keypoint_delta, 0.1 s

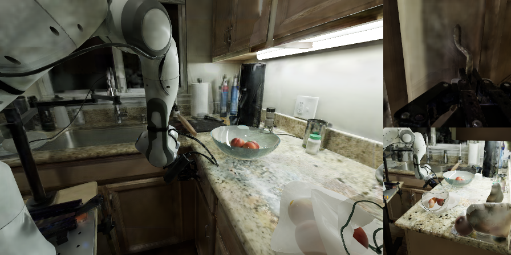R 22 475 654, 72 68 17, -66 74 -14, 11. Camera 350, 0 31 95, 100 1 0

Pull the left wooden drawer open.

R452500488492510498506493501
